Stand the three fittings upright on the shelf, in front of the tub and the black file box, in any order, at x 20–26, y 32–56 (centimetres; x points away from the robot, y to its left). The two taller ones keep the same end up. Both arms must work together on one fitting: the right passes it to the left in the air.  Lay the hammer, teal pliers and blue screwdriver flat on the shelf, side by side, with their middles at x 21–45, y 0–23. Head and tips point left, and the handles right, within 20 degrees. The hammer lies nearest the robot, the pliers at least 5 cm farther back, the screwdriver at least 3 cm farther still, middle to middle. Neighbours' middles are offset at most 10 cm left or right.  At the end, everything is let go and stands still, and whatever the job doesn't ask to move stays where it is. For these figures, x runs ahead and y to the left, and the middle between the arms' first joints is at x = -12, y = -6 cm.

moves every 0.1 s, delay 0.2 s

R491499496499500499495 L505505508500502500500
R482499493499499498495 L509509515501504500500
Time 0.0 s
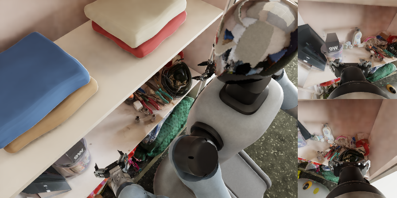C557 R565736450427559535542498591104e668697348 L456736328455556569584500554104e573702242

R465496485499497498487e508503527 L517517528502508500487e490490484
R456497480498496497489e529485558 L522523537503510501487e483490480
R449500469498493498481 L531530544503513500480
R450508462498491497487 L532532546503513500486
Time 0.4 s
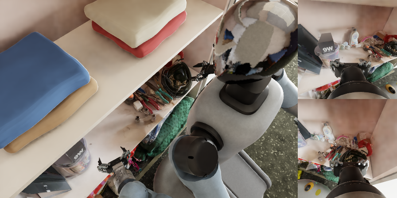C557 R556736447429562534542499591095e670698356 L460740336459554574588501548098e571701240

R453515457498489500481e511484572 L530531548503513500481
R459520454499487502488e500495553 L530530549503513500487e472515500
R469528452499487504484 L530530548503513500481e469517502
R475532452500487506490 L531531548503514500487
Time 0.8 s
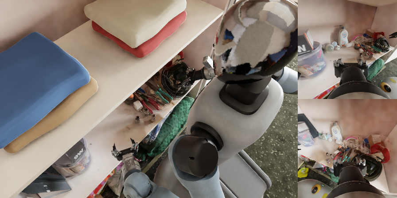C557 R537739433426563524530500595074e678691384 L472751355473551582595500531076e563704238

R485539451499486507488 L528529545503513500483
R490542451500485508492e499498513 L526527542502512500489
R495542456501486507490e497503510 L519520530502508500489
R497539458500487506494 L514514521502506500494
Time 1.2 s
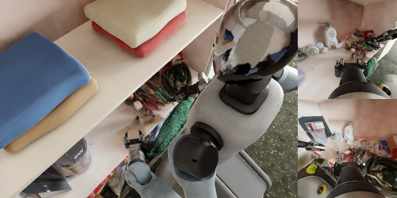C557 R527750414416554509511501599058e677691391 L483763373488547587599500514057e553711241

R498529471500491505494 L507508510
R498522480500494503500 L502503504
R499511491500497502500
R500504497
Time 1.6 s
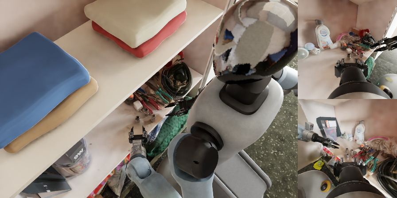C557 R525763399411546496495500600050e675693393 L488767380494545589600500507049e549715245

hold
hold
hold
L500504508
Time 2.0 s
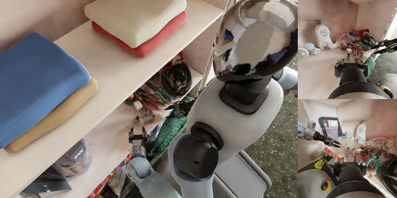C557 R525764398411545494493500600048e675694393 L488767380494545589600500507049e548716245

L499508515
L498513525
L497517531
L497517532
L497516528
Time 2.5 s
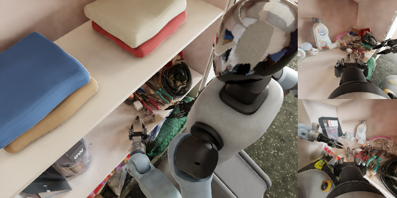C557 R525765398411545494493500600048e675694393 L487771388494545589600500506049e546720250

L497512521e485509512
L499509516e485505507
L499505508
L500503502
